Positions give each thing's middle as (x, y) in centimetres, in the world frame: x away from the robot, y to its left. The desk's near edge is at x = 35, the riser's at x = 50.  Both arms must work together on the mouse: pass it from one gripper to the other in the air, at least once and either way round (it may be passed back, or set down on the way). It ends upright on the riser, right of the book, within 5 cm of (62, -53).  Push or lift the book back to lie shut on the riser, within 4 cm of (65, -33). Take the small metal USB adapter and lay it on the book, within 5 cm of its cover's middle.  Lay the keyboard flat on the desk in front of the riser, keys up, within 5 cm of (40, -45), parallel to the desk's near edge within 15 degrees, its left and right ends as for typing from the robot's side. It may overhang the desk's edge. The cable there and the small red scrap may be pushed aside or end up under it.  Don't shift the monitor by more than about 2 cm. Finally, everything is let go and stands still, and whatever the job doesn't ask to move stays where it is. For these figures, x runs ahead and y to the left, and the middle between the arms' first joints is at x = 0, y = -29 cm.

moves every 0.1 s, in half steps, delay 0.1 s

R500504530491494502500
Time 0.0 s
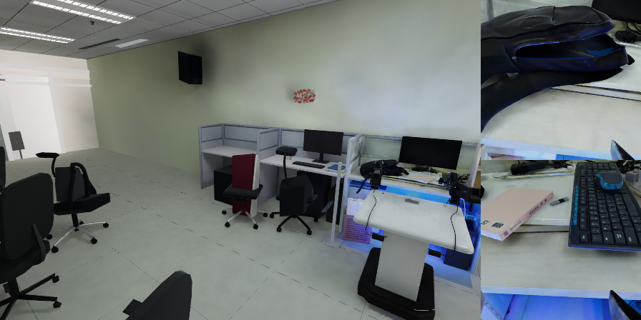C514 R985691784546525585586513450088 L873685867561519577579480442088

R497510560482488503500
R497492567489486498500
R497480574493484498500
R497488577487482499500
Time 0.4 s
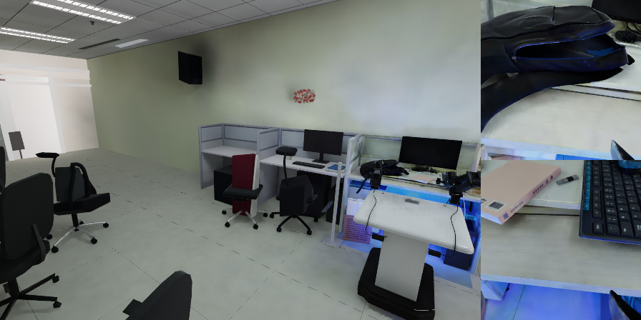C514 R985695794539539583589508454088 L873685867561519577579480442088

R495492571488484501500
R494496569487484499494
R493500575483484500494
R493500568484484502500
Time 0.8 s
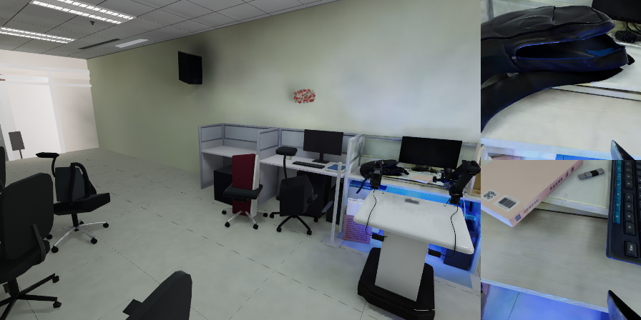C514 R984696808531550581592504462083 L873685867561519577579480442088

R493504565482484503500
R493510568480482503500
R491508562481484501500
R491510562480484503500
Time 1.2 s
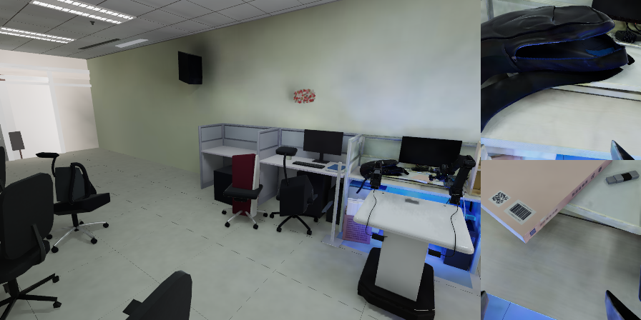C514 R984698821523561576595501470082 L873685867561519577579480442088

R492512563478484504500
R492512556481484504500
R491508532487488502500
R492508526490490503500
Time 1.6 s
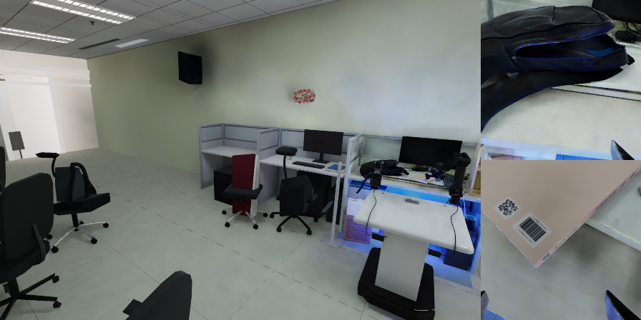C514 R984700831516570570597500478082 L873685867561519577579480442088

R493508528491490502500
R493506528491490502500
R492504523492492503500
R493502520494494502500
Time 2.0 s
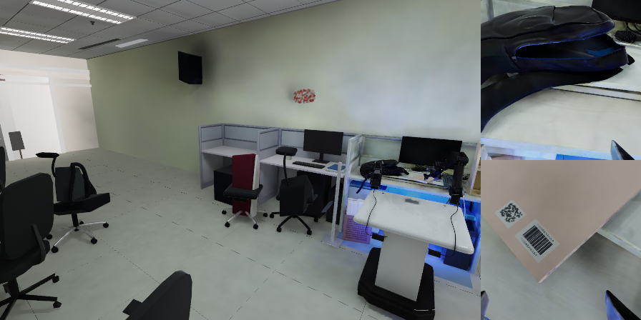C514 R983702836513574566598500482082 L873685867561519577579480442088

R493502518494494502500
R493502515496494501500
R493502515496494501500
R493502515497494502500
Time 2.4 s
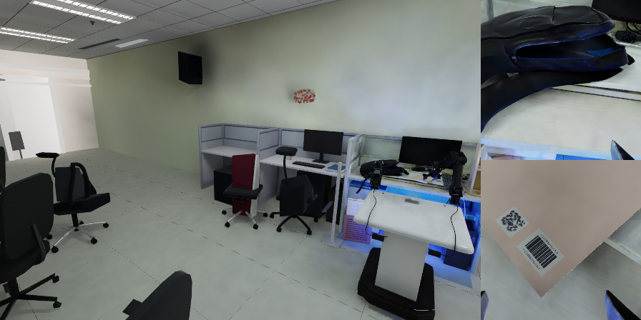C514 R983703839511576564599499484082 L873685867561519577579480442088

R494498512497494502500
R495498506
R494496502
R494498502
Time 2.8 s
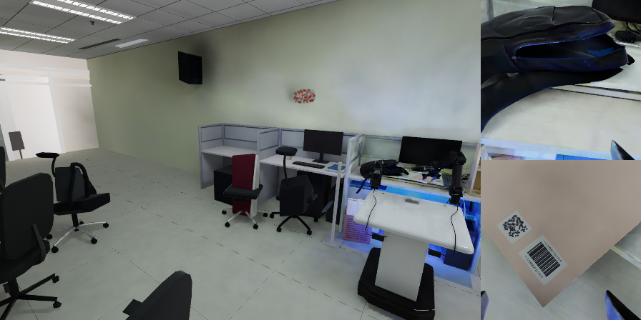C514 R983703841510577563599499485082 L873685867561519577579480442088

R494496502
R495496504
R497496502
hold
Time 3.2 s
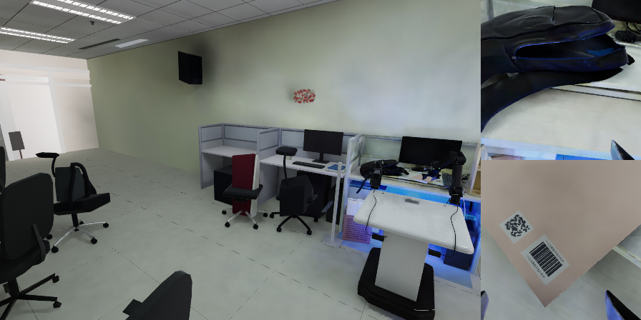C514 R983703841509577563599500486082 L873685867561519577579480442088

hold
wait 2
R502528506502500499493
R504558512502500499493
R502548509
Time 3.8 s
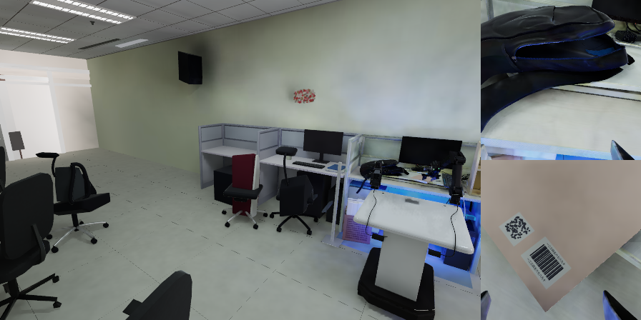C514 R983708842509577563599500486076 L873685867561519577579480442088

R505516514
R511496524
R518498539
R524498547
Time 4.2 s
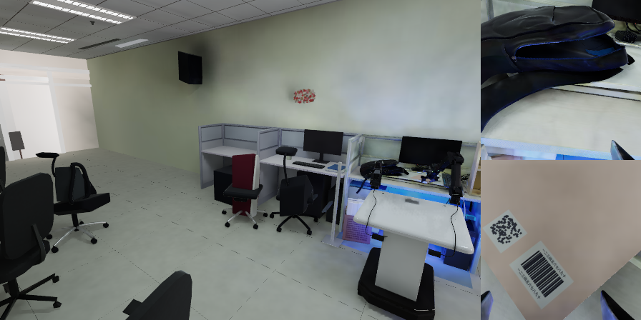C514 R984710846509577563599500487076 L873685867561519577579480442088

R528498551
R528496554
R530496555
R532496553
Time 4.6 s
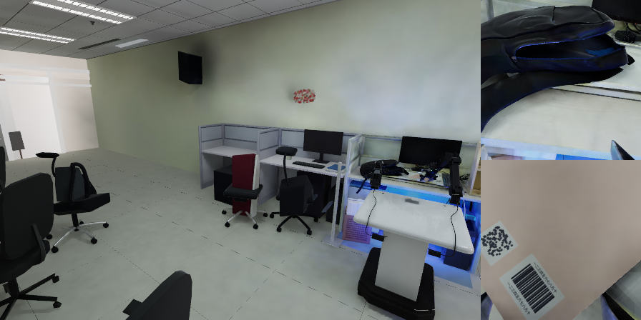C514 R988710857507577563599501488076 L873685867561519577579480442088

R534498552
R534500550
R532498546
R528496541
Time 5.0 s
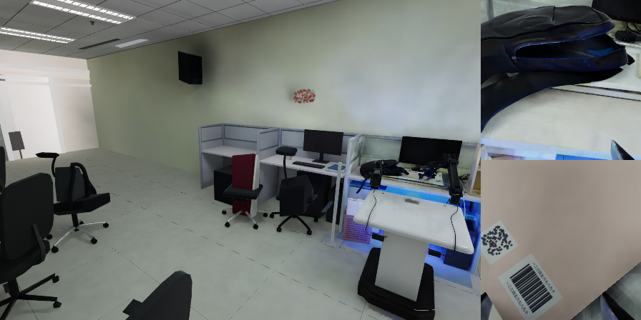C514 R992710867507577563599501488076 L873685867561519577579480442088

R523498528
R509474498
R501448477
R500454480
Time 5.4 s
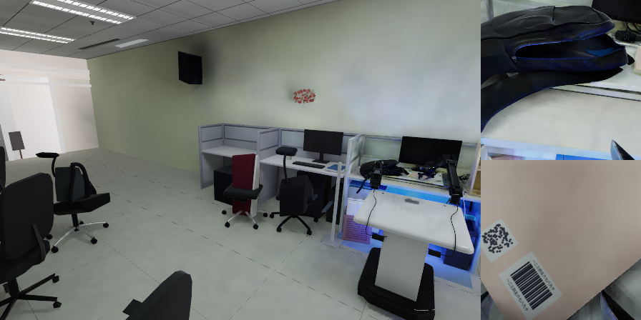C514 R993707868507578562599501487076 L873686867561519577579480442088

R504476492
R505500494
R505502494
R505500496
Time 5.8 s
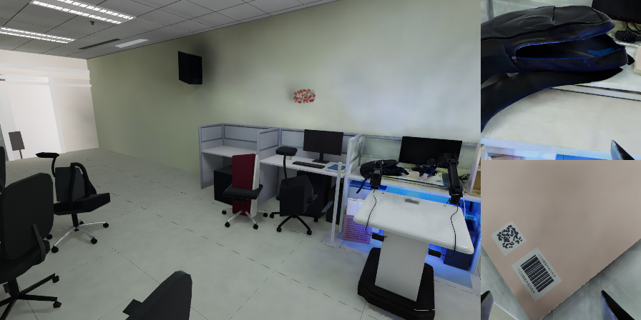C514 R994704867508577563599500487076 L873686867561519577579480442088

R502496499
R501494502
R503496500
hold
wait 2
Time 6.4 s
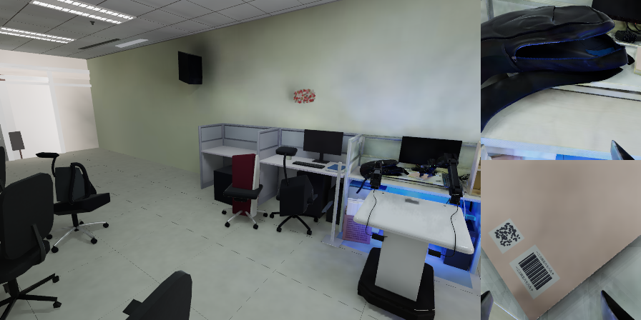C514 R994704867509577563599500487076 L873686867561519577579480442088

hold
hold
R506492495504516499482
R514484489506530498482
R520478490506538495476
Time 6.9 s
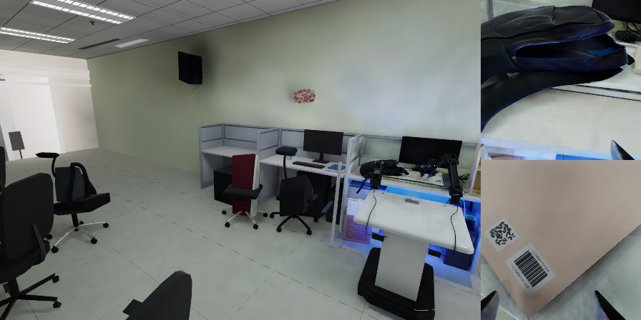C514 R996702866515576563598499478059 L873686867561519577579480442088

R518480491506540495483
R519488489505542496486
R521492487506542498493
R521498485506542498500
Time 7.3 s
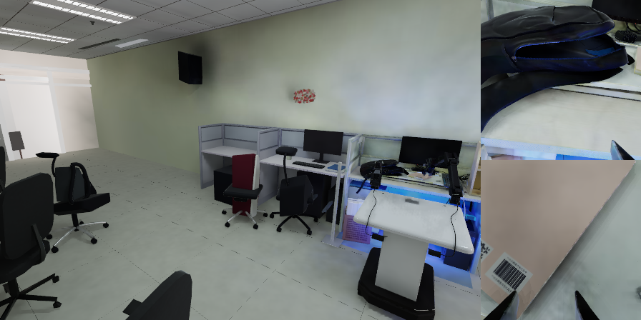C514 R999699864533574559589497454037 L873686867561519577579480442088

R521500485506544498500
R521500485505544496500
R521502485505542496500
R521506485504542495500
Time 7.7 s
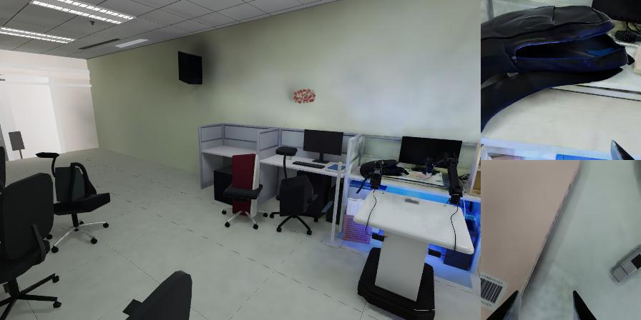C514 R999698861550570551574497432037 L873686867561519577579480442088

R520510483502544496500
R521510482502544496500
R520510480502544496500
R522510479502544496500
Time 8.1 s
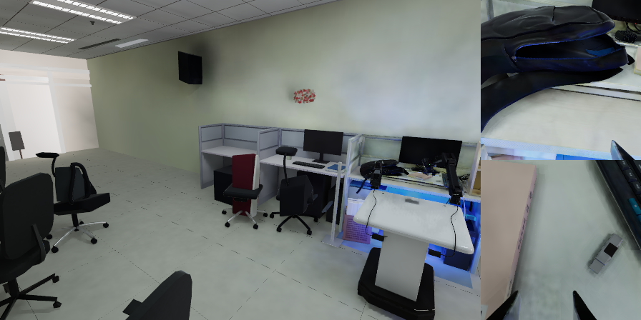C514 R999698859563567538553498415037 L873686867561519577579480442088

R521510477502542496500
R518508477502540496500
R516508478501536494500
R511510482499530496500
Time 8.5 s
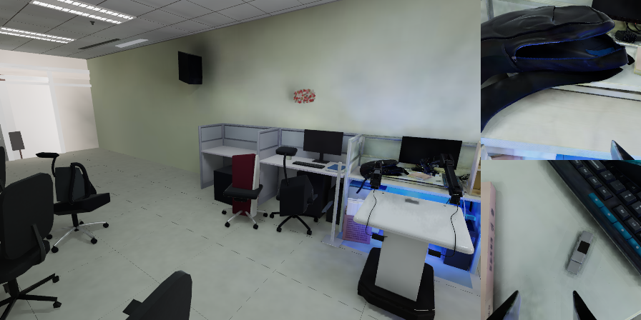C514 R999698857572565524531500405037 L873686867561519577579480442088

R511510482499528496500
R513508481499530496500
R513508481498530494500
R507508482496518495500
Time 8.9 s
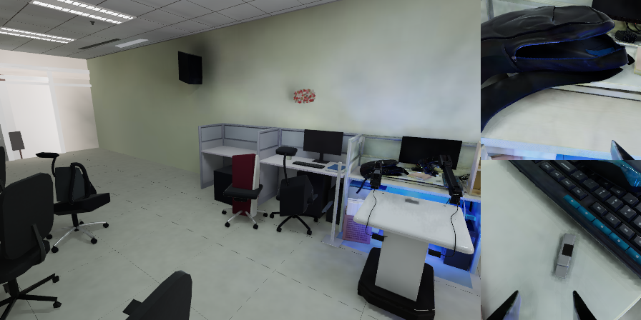C514 R999698855576563512514502401037 L873686867561519577579480442088

R502508486495508496500
R502504493496504495500
R501504494496502495500
R501506494
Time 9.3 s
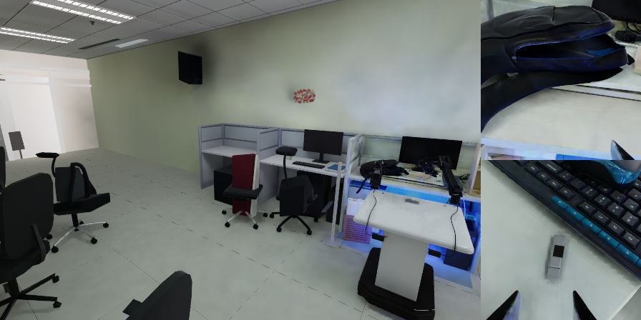C514 R999698854577563510511502401037 L873686867561519577579480442088

R501506494
R500504497
R500504497
hold
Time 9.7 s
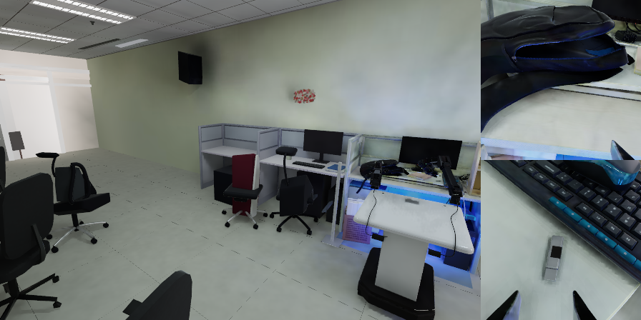C514 R999699854578562509511500401037 L873686867561519577579480442088

hold
hold
R521510502
R541520505
R555528507
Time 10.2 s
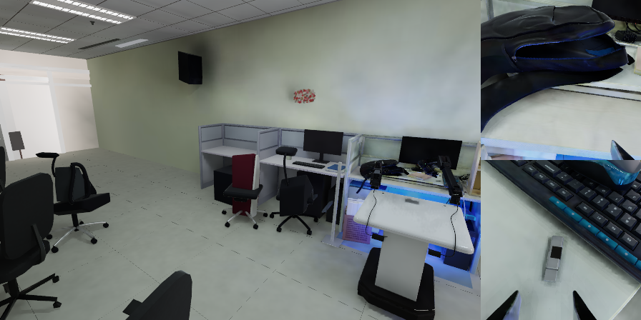C514 R999701854578561508511500401037 L873686867561519577579480442088

R556530508
R540538510
R527542513
R513536511
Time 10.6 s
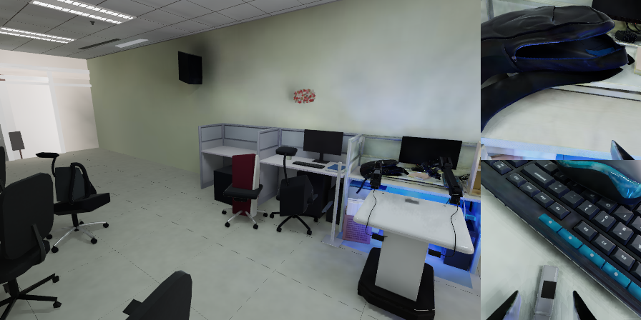C514 R999707854579561507509499400037 L873686867561519577579480442088

R506528508
R503516508
R502512506
R501508504
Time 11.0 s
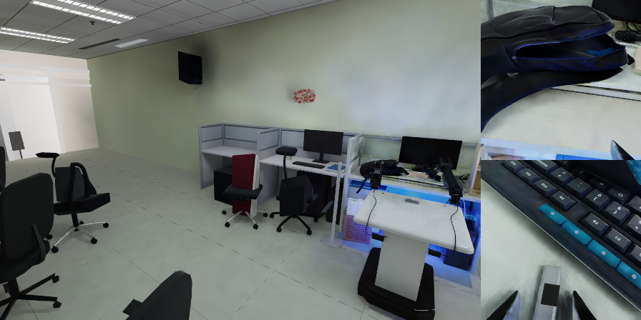C514 R999711855579561508510500400037 L873686867561519577579480442088

R500508503
R500508503500498503495
R500508503500498503495
R498508501500498503494
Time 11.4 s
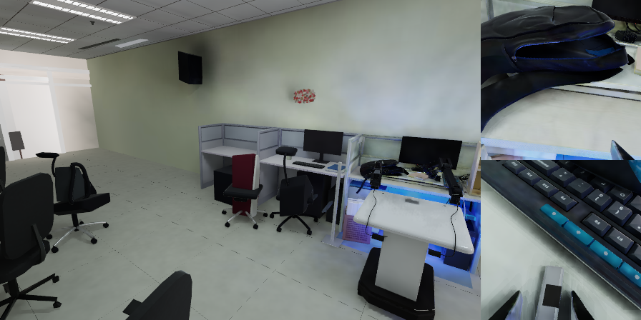C514 R999711855579561508510500400033 L873686867561519577579480442088

R498508501500498503494
R500508500500498503494
R500508500498498504494
R497508500498498504494
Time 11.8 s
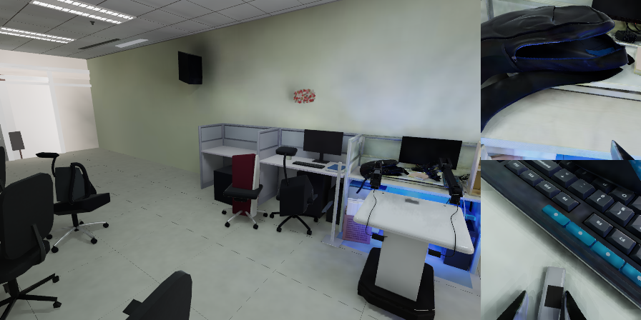C514 R999711855579560509510501401025 L873686867561519577579480442088

R497508500498498504494
R497506500500498503494
R497506500500498503494
R497506500500500503494
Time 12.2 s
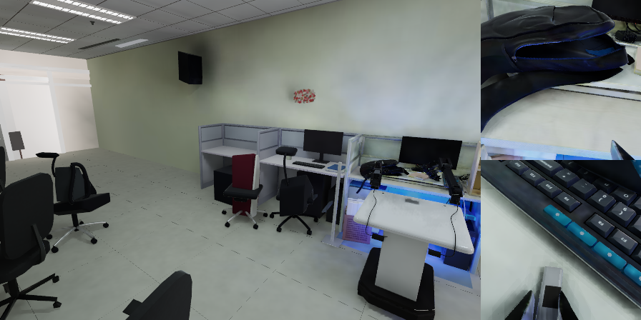C514 R999711855579560509511501401017 L873686867561519577579480442088

R497506500500500503494
R499504498500500503494
R499504498498500501495
R499504498498500501495
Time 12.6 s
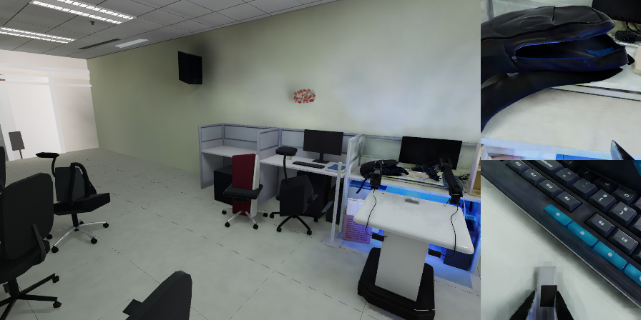C514 R999711855579561509511501401014 L873686867561519577579480442088

R488462497498500501507
R478418494
R485426496
R499436506508502491500
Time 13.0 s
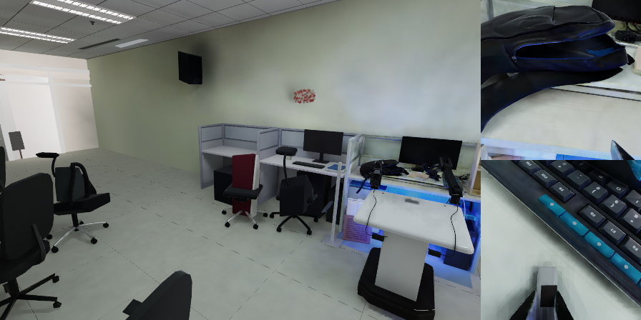C514 R999707854575566507513496401014 L873686867561519577579480442088

R509458506509504488500
R512462506509504488500
R512462506509504488500
R512462506509504488500
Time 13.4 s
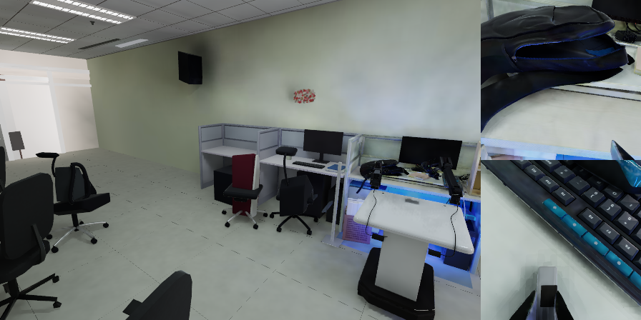C514 R999706854575566508513497401014 L873686867561519577579480442088

R511466504509504488500
R508476504507504492500
R504488502
hold
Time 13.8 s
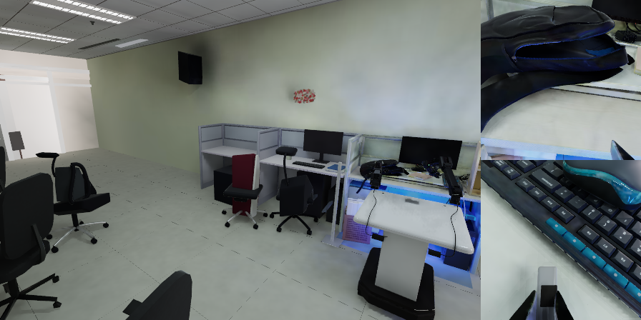C514 R999702855578562509511500401014 L873686867561519577579480442088

hold
hold
R488500524499484498500
R476498548499470498500
R467496567500460500500
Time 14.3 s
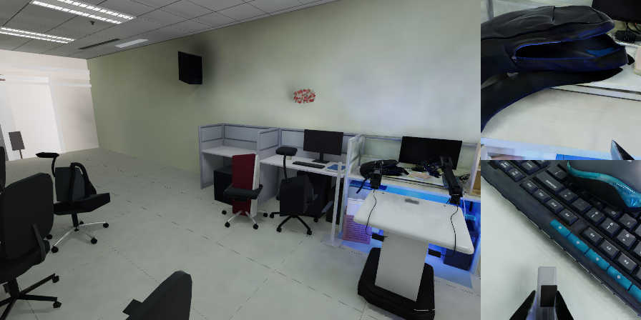C514 R999702858578561514518499402014 L873686867561519577579480442088

R463494572501456502500
R467494569501456502500
R467494569500456500500
R465494570500454500500
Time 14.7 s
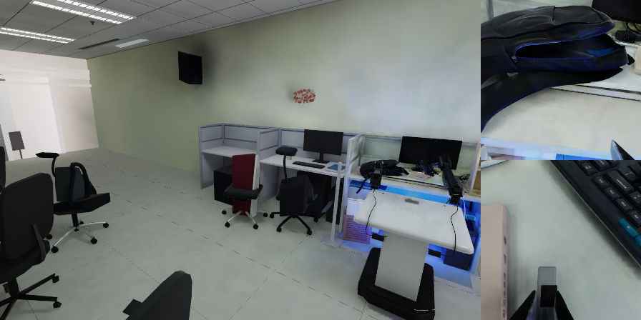C514 R999701869572562533542499409014 L873686867561519577579480442088

R463496572500454500500
R463500572501454502500
R462504570500454500500
R464502569500456500500
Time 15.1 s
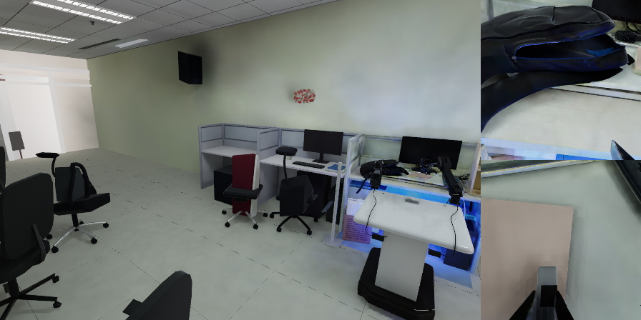C514 R999700881560562550564500424014 L873686867561519577579480442088

R466500562502460499500
R471502549500468500500
R477512537501476502500
R480520530501480502500
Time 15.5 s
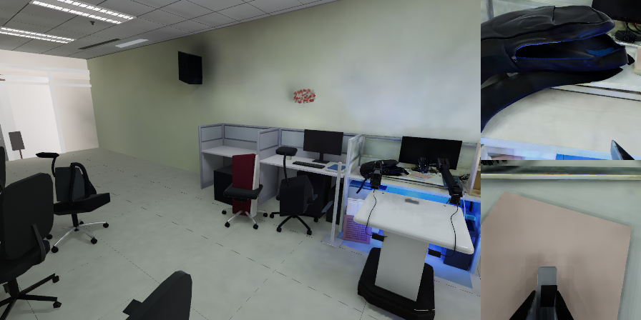C514 R999700890550561561577500436014 L873686867561519577579480442088

R482522526501482502500
R485516523501484502500
R487510522503486500500
R490512517503490500500
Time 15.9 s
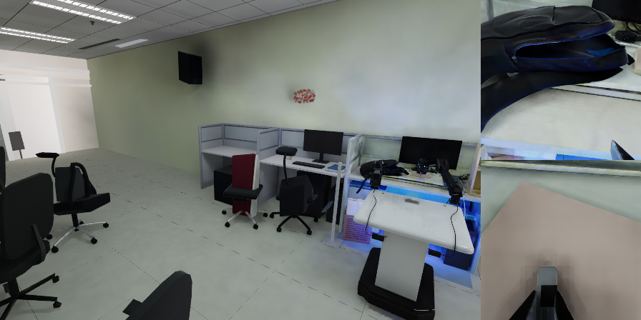C514 R999703892546562564582499442014 L873686867561519577579480442088

R494516512503494500500
R494514509503494500500
R494512509
R493512508
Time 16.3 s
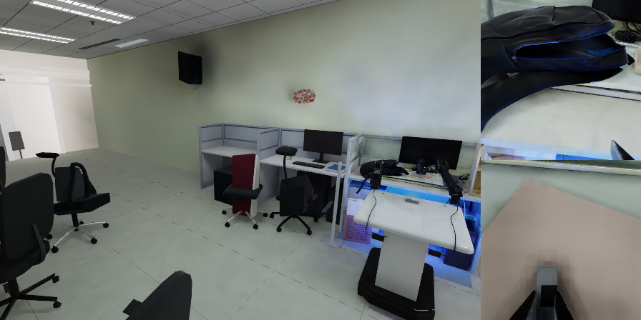C514 R999705893546562564582499443014 L873686867561519577579480442088

R494508509502496503516
R495508506501496502516
R495506506501496502509
R495506506
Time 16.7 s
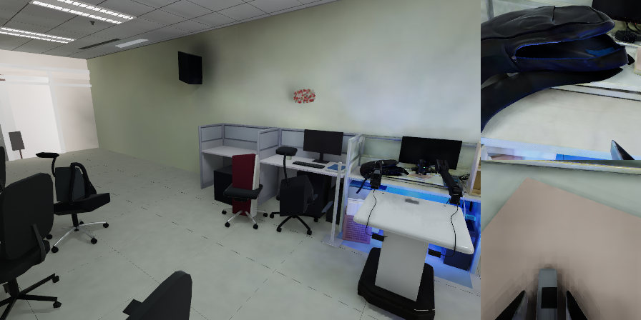C514 R999705893546561564582499443029 L873686867561519577579480442088

R495504506
R495504506
R496502505
R498498504
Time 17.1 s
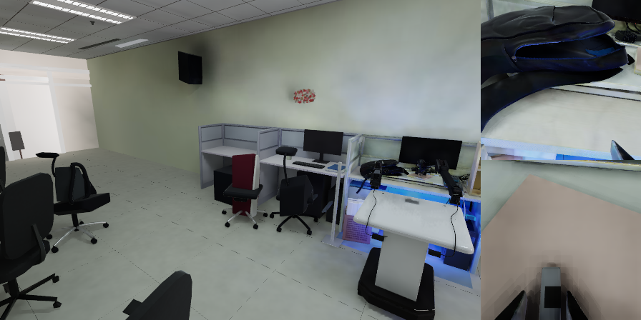C514 R999706894544562565583500444029 L873686867561519577579480442088

R498498501
hold
hold
hold
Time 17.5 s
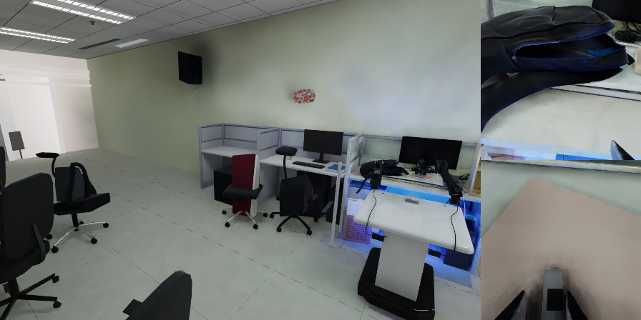C514 R999706894544561566583500444029 L873686867561519577579480442088

hold
hold
hold
R494460482500498500505
R490422466500498500505
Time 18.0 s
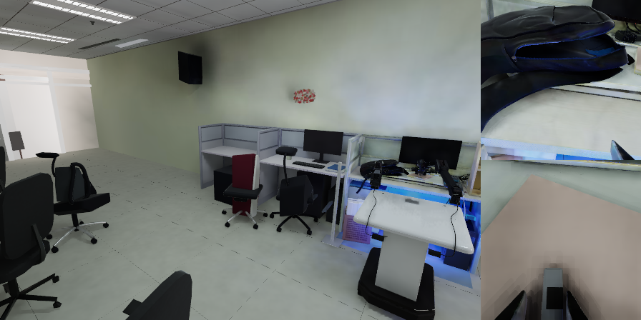C514 R999706893544562565583500444031 L873686867561519577579480442088

R509422451501500502536
R531446445501500502534
R544480445497500502519
R553488444497500502522
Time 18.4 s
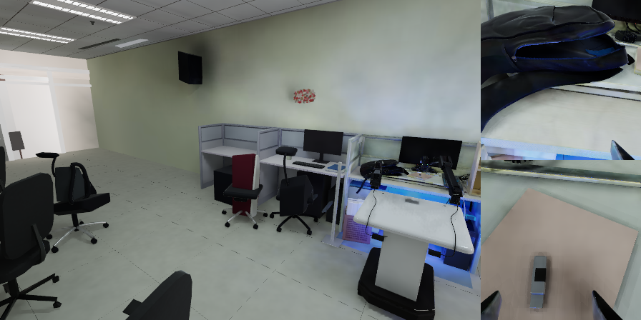C514 R999695883542563565583500445066 L873686867561519577579480442088

R551484445498498501519
R548482450501496502509
R549486449
R550488446501498502500
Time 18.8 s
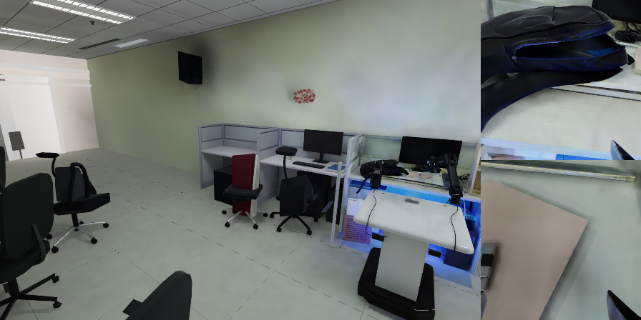C514 R999694872541565564584501446085 L873686867561519577579480442088

R548488447498498501500
R548488447
R548492444498496501500
R547494446
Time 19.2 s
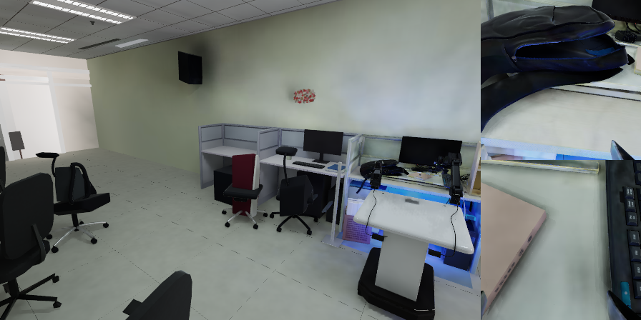C514 R999693861539567563584501446085 L873686867561519577579480442088

R548492447500496503500
R550490446
R547492446500496503500
R546494444
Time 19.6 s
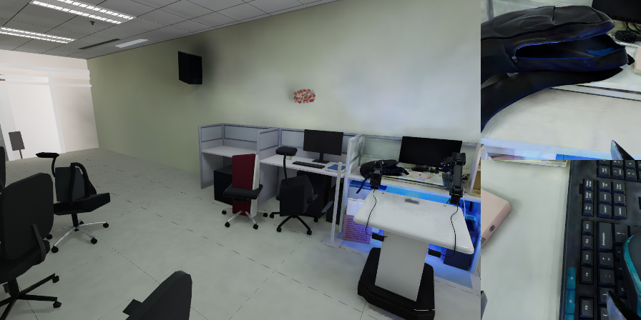C514 R999692850538567564585503447085 L873686867561519577579480442088

R543496444497496502500
R541496448
R524498465
R519500471498496504500
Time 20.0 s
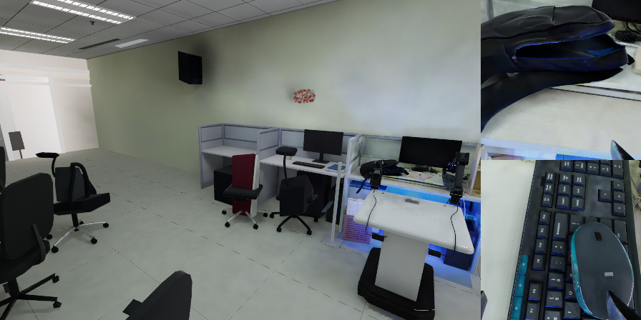C514 R999691840537568563585502447085 L873686867561519577579480442088

R515498474
R520496473
R518494477
R513496483
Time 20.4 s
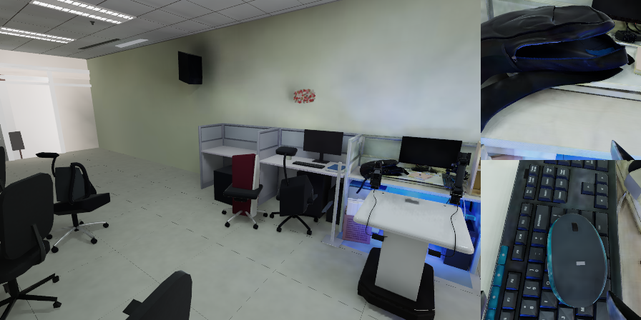C514 R999691836536569563586503448085 L873686867561519577579480442088

R509496486
R507498485
R508498484498498501500
R508498487
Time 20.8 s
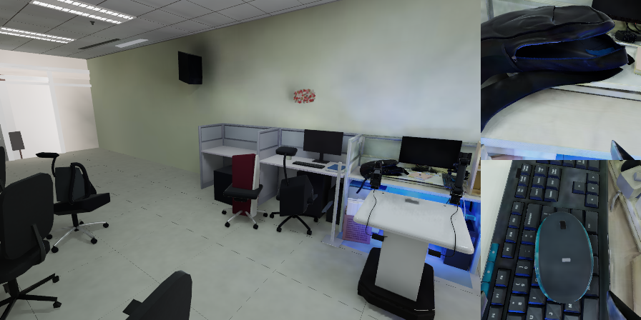C514 R999691834535569563586503449085 L873686867561519577579480442088

R508496487
R504494492
R502494496
R500494500
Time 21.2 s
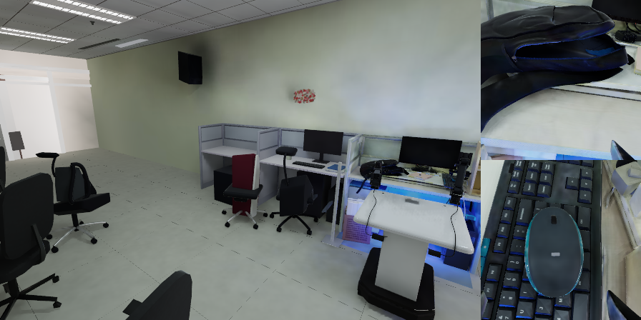C514 R999691832535570563586503449085 L873686867561519577579480442088

R498494501
R500494500
R499496498
hold
hold
